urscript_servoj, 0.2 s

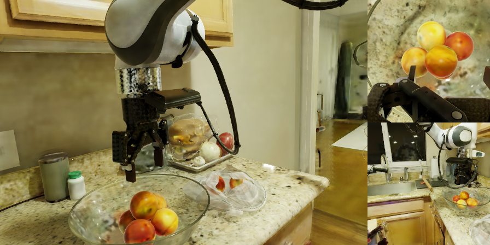R joints 6 22 -5 -99 4 123 -1, 661 15 169, 2 0 -100, 0 100 0, 87. Camera 325 393 364, 52 -84 -18, -85 -52 -7
servoj([0.1011, 0.3754, -0.0950, -1.7270, 0.0666, 2.1406, -0.0219])
rq_move(0)

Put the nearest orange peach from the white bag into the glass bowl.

servoj([0.1087, 0.3114, -0.0999, -1.7877, 0.0473, 2.1298, -0.0063])
